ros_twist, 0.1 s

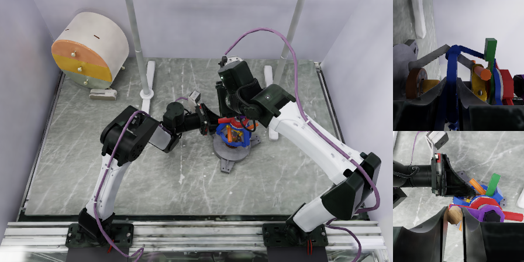R 323 -72 254, 68 21 -70, 27 -96 -2, 18. L 356 -95 107, 27 -96 0, 1 0 100, 12. Camera -175 42 954, 51 -4 -86, -1 -100 4

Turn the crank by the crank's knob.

right_twist: {linear: {x: 0.043, y: -0.039, z: -0.007}, angular: {x: -0.12, y: 0.04, z: 0.00}}
right_gripper: {position: 0.000}
left_twist: {linear: {x: 0.007, y: 0.004, z: 0.006}, angular: {x: -0.01, y: 0.01, z: 0.02}}
left_gripper: {position: 0.000}
